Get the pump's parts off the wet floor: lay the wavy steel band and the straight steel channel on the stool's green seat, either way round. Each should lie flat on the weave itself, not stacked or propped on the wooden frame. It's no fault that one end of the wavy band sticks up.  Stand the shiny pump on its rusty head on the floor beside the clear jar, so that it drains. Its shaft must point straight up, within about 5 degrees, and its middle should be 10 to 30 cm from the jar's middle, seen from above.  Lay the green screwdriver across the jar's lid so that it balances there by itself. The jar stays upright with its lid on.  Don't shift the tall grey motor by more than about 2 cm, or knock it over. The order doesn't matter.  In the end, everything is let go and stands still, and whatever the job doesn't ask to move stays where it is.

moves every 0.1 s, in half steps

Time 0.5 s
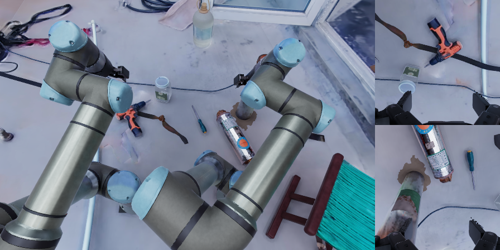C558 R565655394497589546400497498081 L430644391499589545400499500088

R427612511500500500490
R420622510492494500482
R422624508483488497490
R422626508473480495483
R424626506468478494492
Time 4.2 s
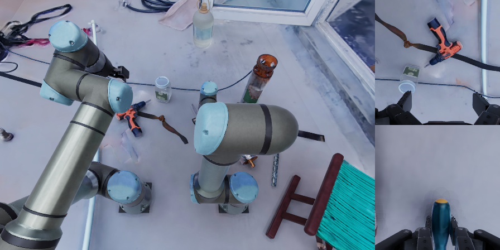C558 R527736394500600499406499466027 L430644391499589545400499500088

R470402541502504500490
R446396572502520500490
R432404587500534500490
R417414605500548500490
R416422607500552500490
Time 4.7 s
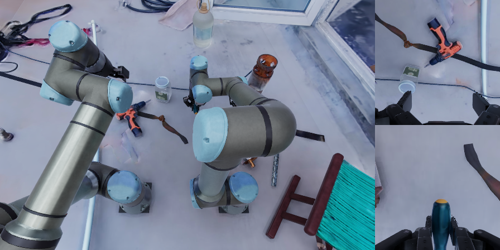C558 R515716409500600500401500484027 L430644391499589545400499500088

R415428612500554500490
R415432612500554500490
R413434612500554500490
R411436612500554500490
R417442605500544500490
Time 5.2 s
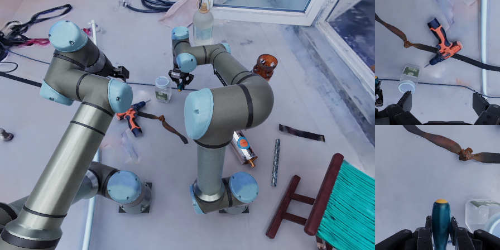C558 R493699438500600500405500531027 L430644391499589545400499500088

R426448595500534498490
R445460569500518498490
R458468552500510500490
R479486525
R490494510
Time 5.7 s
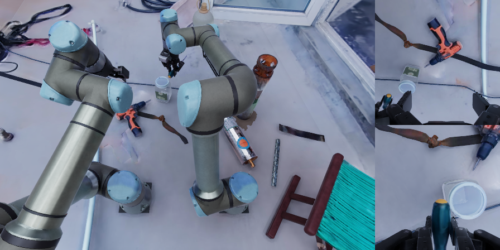C558 R483691451500600500409500542027 L430644391499589545400499500088

hold
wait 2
R479500496
R460502492
R426510487
R411518484
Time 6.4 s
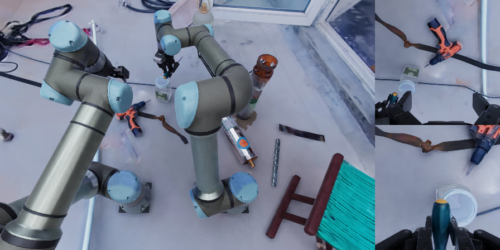C558 R474693449500600500409500542027 L430644391499589545400499500088

R418538486
R441552490
R471552496
R487544497
R498534500
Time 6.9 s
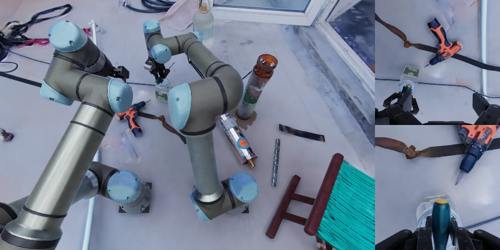C558 R464702447500600500409500542027 L430644391499589545400499500088

R500532498
R500518500
R500508500
hold
hold
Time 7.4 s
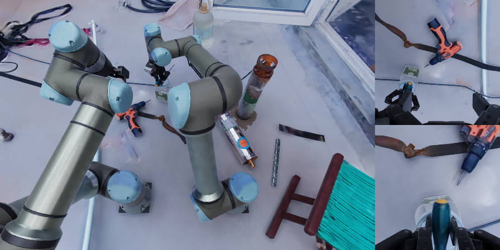C558 R464705447500600500409500542027 L430644391499589545400499500088

R498500500500500500523
R500500500500500500523
R500500500500500500523
R500500500500500500516
hold
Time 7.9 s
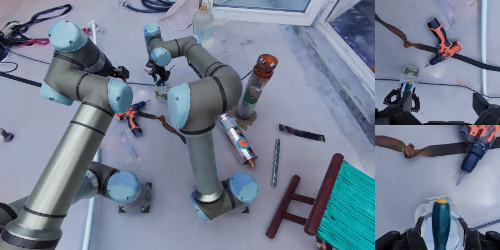C558 R464705447500600500409500542050 L430644391499589545400499500088

hold
hold
R502480500
R504458499
R526438487
R549434478
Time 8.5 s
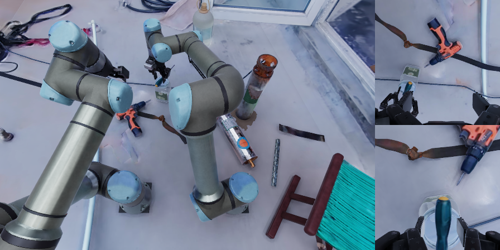C558 R467698446500600500409500542050 L430644391499589545400499500088

R587450456500504500500
R611466444500506500500
R629482433502512500500
R633490434504516499500
R635498431504524497506
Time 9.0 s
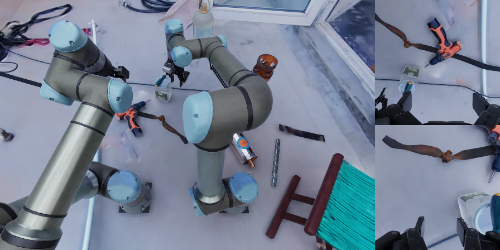C558 R493693432500600501413500550050 L430644391499589545400499500088

R635502431504528497506
R635504429505532497508
R636508429505532497500
R635508429505534497505
R635510429503534495500
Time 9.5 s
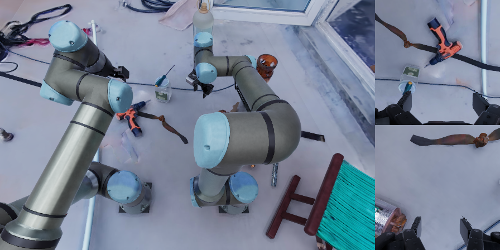C558 R521694418503600503426500568058 L430644391499589545400499500088

R632512428503536495506
R632512428503534495500
R631514424505536495506
R631514422505534495500
R629516420503534495500
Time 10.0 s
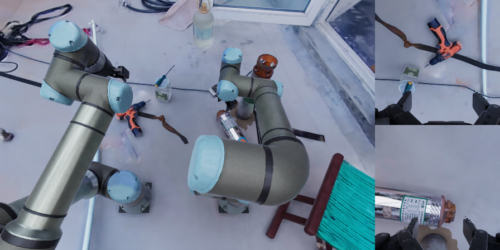C558 R554698399508600504451500587067 L430644391499589545400499500088

R628516418503534495500
R626518419501534496500
R626520419503534495500
R633524430501534496500
R637528441503536493500
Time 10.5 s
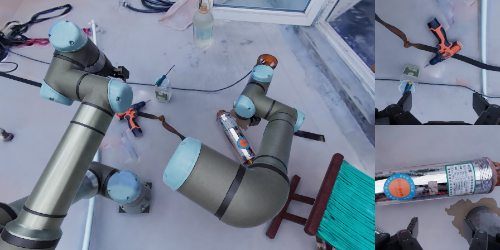C558 R581702383512599504473500596067 L430644391499589545400499500088

R643530469501536494500
R646532486501534494500
R646532507499534496500
R648530514501534494500
R646532525501534494500
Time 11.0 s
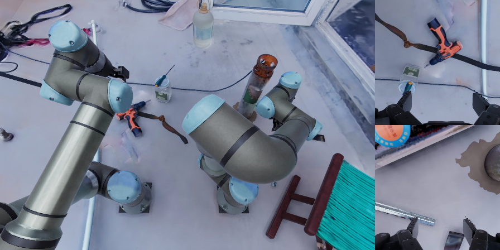C558 R617710381518598499504500600067 L430644391499589545400499500088

R645534529499530494500
R643540532499526496500
R641544532500520498500
R625550529500514498500
R610554528500510498500
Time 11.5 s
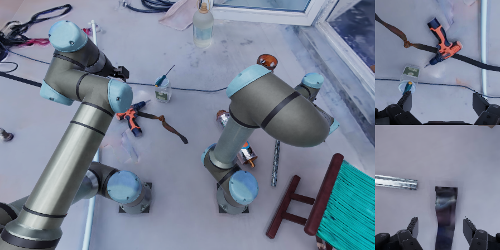C558 R646718387520598496520500598067 L430644391499589545400499500088

R573552518
R547548511
R517528503
R509512502
hold
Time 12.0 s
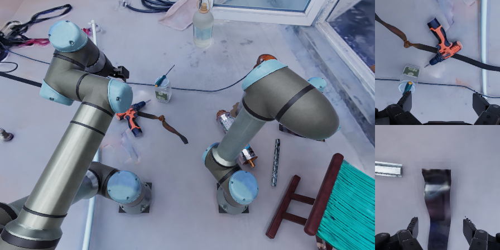C558 R657727390520598495522500598067 L430644391499589545400499500088

hold
R502524500
R505548497500496500500
R505562497
R505556497500494502500
R504546497
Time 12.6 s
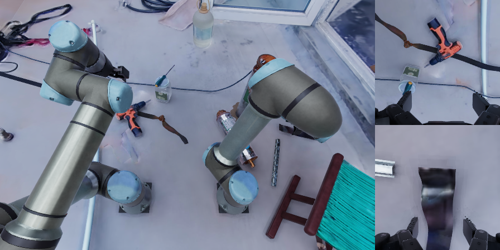C558 R658736390521598496520500598067 L430644391499589545400499500088

R502538498
R500522498500500500460
R500510498500500500460
R500502498500500500460
R500502498500500500460
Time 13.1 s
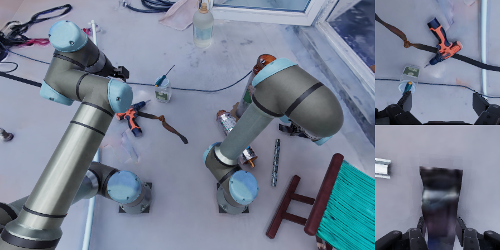C558 R658741389520598496519500598046 L430644391499589545400499500088

R500502498500500500460
R500502498500500500460
R500502498500502500460
hold
hold
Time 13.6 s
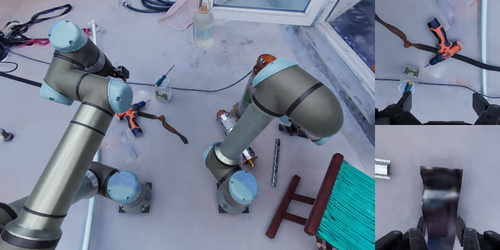C558 R658741389520598496520500598046 L430644391499589545400499500088

hold
hold
R500478500
R500456500
R502414502
R505390503
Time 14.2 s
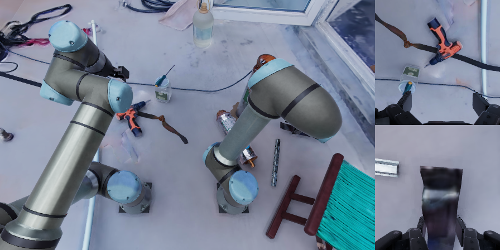C558 R657732389519598496520500598046 L430644391499589545400499500088

R498366492500498498490
R492358479500494498490
R476354462502488498490
R466358452504482499490
R456362444504476499490
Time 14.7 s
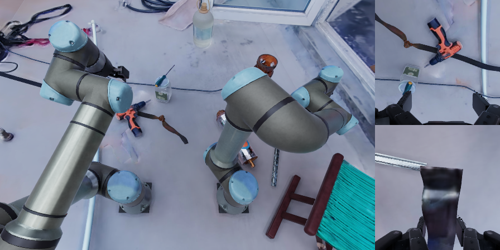C558 R653701381520598498511500599046 L430644391499589545400499500088

R453366440502470500490
R453368438502466500490
R452368434502464500490
R452374426502464500490
R452378418502466500490
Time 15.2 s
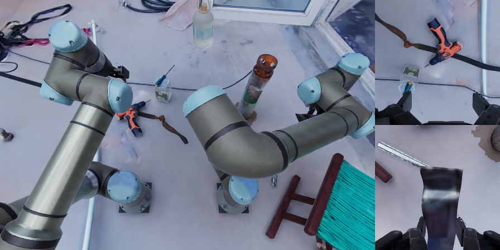C558 R641673366519598504484499599046 L430644391499589545400499500088

R458388407502466500490
R461392398504466499490
R464404387502464500490
R467412380502464500490
R476426372502464500490
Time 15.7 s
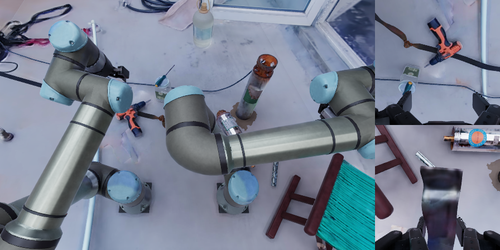C558 R633653343516598509460498591046 L430644391499589545400499500088

R478434366502464500490
R485446360502466500490
R489456357500466500490
R494466354502466500490
R496474354500464498490
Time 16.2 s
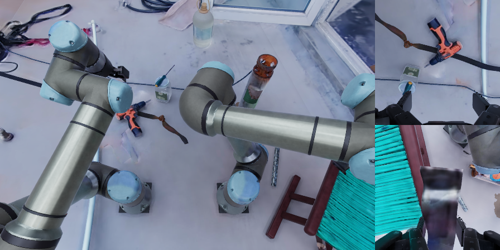C558 R629641307511598515434496575046 L430644391499589545400499500088

R502484351500466500490
R504490350500470500490
R507496358500478500490
R507500366500484498490
R509502396500492500490
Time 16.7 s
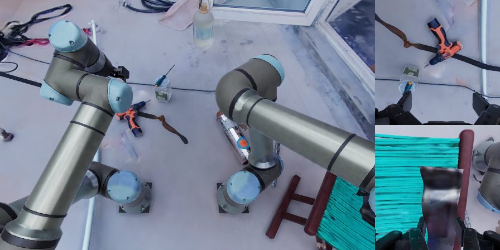C558 R630640275508598518420495560046 L430644391499589545400499500088

R507502417
R507502445
R504500458
R502498479
R502496491
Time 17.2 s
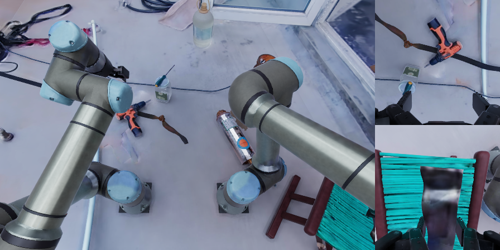C558 R631641265507598518420495560046 L430644391499589545400499500088

hold
hold
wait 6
R498516502
R497534505
R495564507
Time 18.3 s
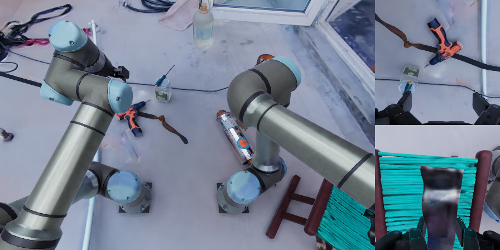C558 R631643265507598517420495560046 L430644391499589545400499500088

R495578507
R497574505
R496562503
R498544500
R498534500
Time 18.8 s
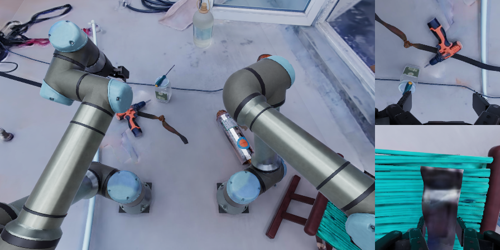C558 R631659266507598517420495560046 L430644391499589545400499500088

R500524500
R500524500
R498516500
R498508500
hold
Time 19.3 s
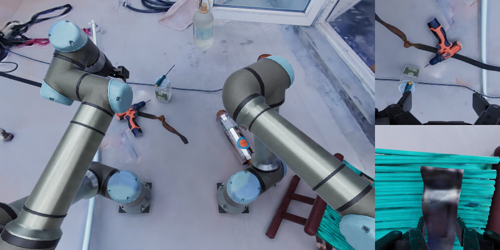C558 R631662266508598517420496560046 L430644391499589545400499500088

hold
hold
R500502500500500500514
R500502500500500500512
R500500500498500500512
R500500500500500500507
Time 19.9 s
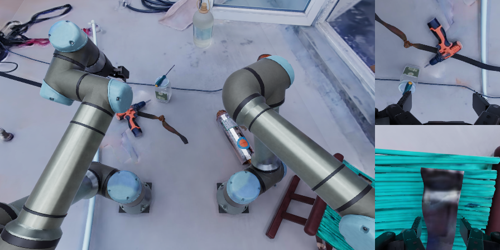C558 R631662266507598517420496560058 L430644391499589545400499500088

hold
hold
hold
hold
R498478502
R499456504
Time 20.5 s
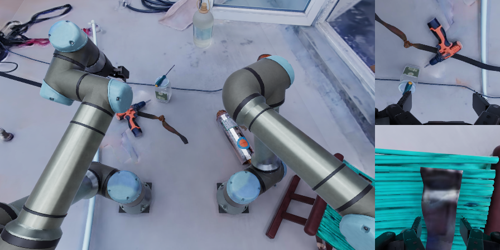C558 R631662266507598518420495560058 L430644391499589545400499500088

R488440523
R478442543
R458464582
R447484607
R435512630
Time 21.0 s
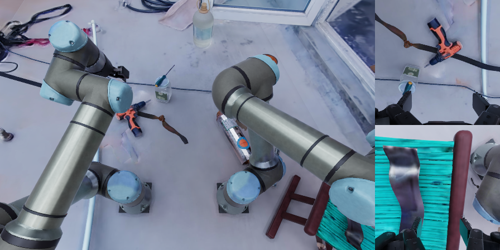C558 R623652281507598517420495560058 L430644391499589545400499500088

R434524634
R435540638500500498495
R436546636500500498495
R442558634498496498494
R447566631496492499500
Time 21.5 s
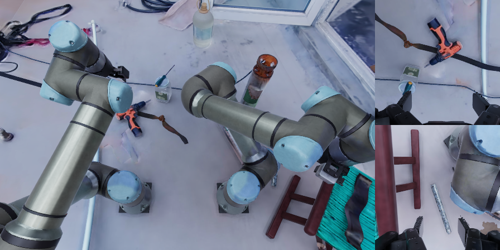C558 R608662312508598517419497559053 L430644391499589545400499500088

R463582618493488497500
R472592604493484497500
R497614584491482498500
R513628571491480496500
R536642548491480496500
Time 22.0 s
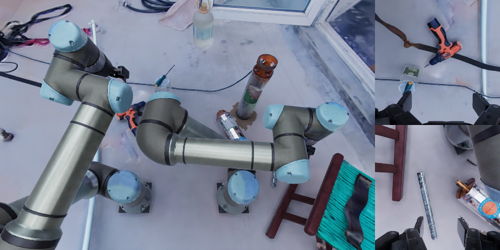C558 R606686333509599511412502548052 L430644391499589545400499500088

R549642531493480495500
R564640522493482495500
R570638522493482495500
R561624530493484497500
R548612535496488499500
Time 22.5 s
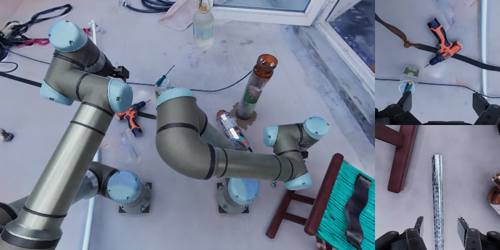C558 R621717340511599507407508535052 L430644391499589545400499500088

R526586527498494498500
R513570514
R503536504
R500516502
hold
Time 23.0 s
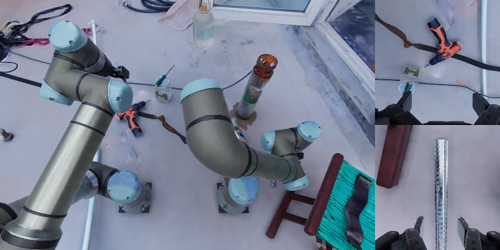C558 R623728342512599507406509533052 L430644391499589545400499500088

hold
R501524504500498500500
R503546505
R504560507
R503556505500498500500
R501546504
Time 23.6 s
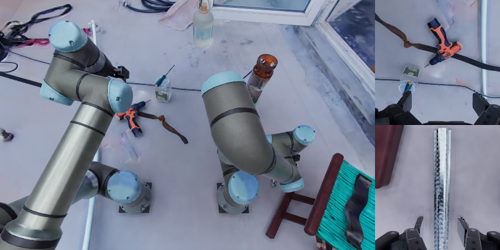C558 R624738344512599507406509532052 L430644391499589545400499500088

R500538500
R500520500500498500460
R500508500500498502460
R500500500500500500460
R500500500500500500464
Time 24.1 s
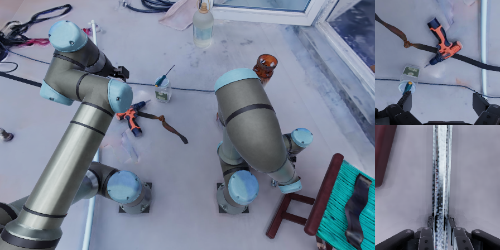C558 R624742344511599507405508531022 L430644391499589545400499500088

R502500500500500500478
R500500500500500500478
R502500500500502500478
hold
hold
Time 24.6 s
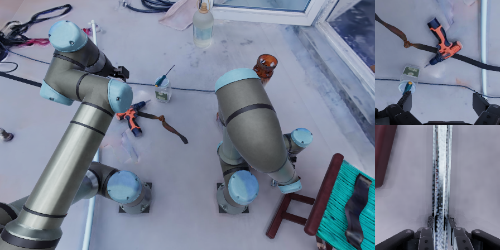C558 R624742344512599507405509531022 L430644391499589545400499500088

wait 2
R500480502
R500460502
R495422507
R488400511
R471374526500504500490
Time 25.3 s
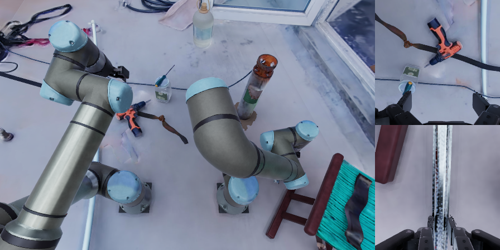C558 R623730345511599507405508531022 L430644391499589545400499500088

R459368537500506500490
R471358539500510500490
R492352532500514500490
R519350523500516502490
R528352517500516502490
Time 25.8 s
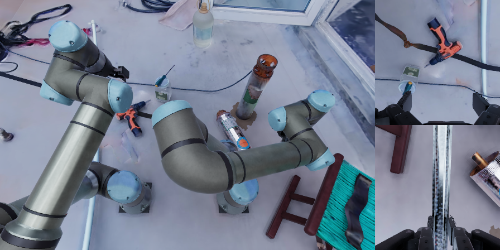C558 R619694352511599506409507540022 L430644391499589545400499500088

R544354503500516502490
R548356494500516502490
R556362472500516502490
R557368458500516502490
R559382431500516502490
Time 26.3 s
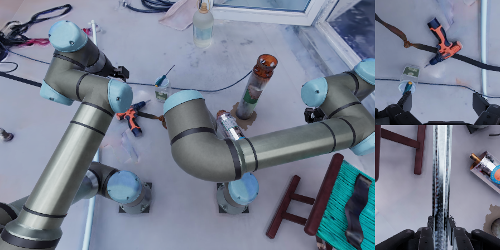C558 R631662347510599504414506551022 L430644391499589545400499500088

R560392414500516502490
R555414389500516502490
R551426379500514502490
R545446364500510502490
R543456360
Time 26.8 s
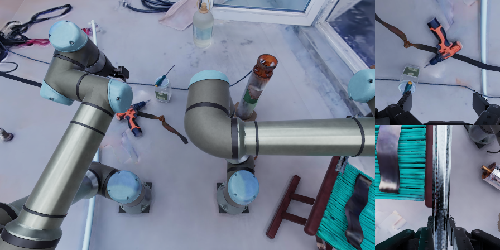C558 R643645321508600504420504560022 L430644391499589545400499500088

R537472353
R533480352
R528490349
R526494348
R521502357
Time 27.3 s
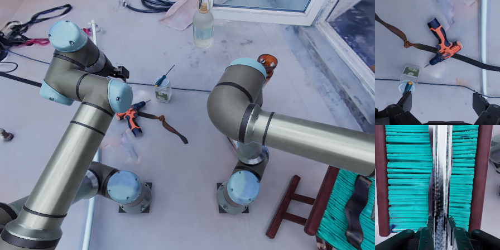C558 R650641287508600504420504560022 L430644391499589545400499500088

R519504365
R515506397
R512504420
R508504447
R506502458
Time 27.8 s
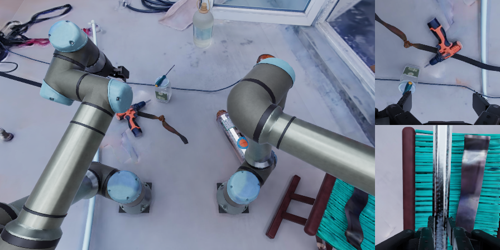C558 R652642267508600504420504560022 L430644391499589545400499500088

R504502479
R502500491
hold
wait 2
R500522498
R500546498
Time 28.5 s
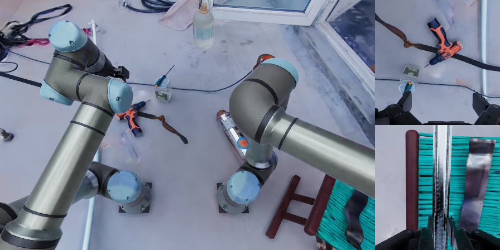C558 R653645265508600504420504560022 L430644391499589545400499500088

R498576500
R498586500
R498572500
R500552500
R500534500
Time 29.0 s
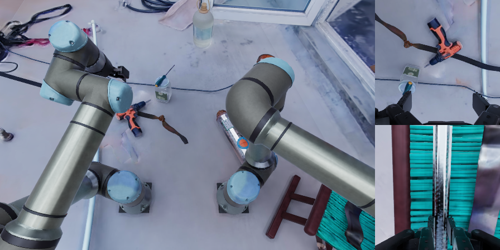C558 R653660264508600504420504560022 L430644391499589545400499500088

R500530502
R498516502
R500508502
hold
hold
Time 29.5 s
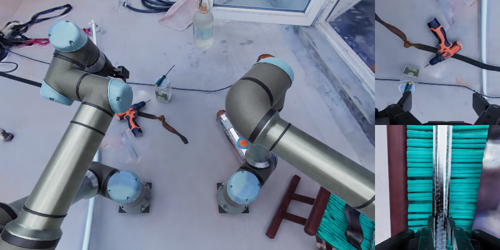C558 R653663265508600504420505560022 L430644391499589545400499500088

R498502500500500500517
R498500500500500500517
R500500500500500500517
R500500500500500500510
hold
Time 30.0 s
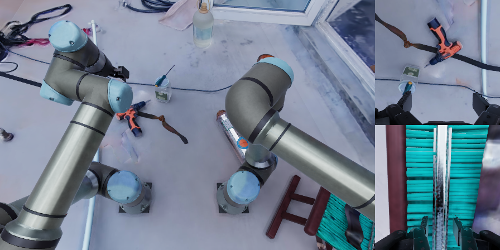C558 R653663265508600504420504560039 L430644391499589545400499500088

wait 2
R500478500
R498456500
R485432515
R471428528
R443440559496514499500
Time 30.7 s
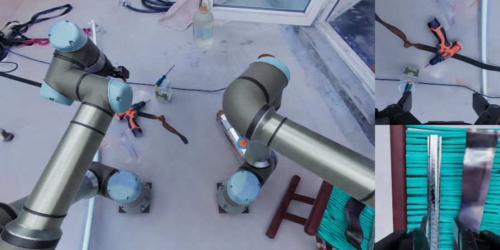C558 R649651268508600504421505561039 L430644391499589545400499500088

R423458581494526499500
R404484599490550500506
R400498600488566500506
R406518597486576501509
R414526589486574501500
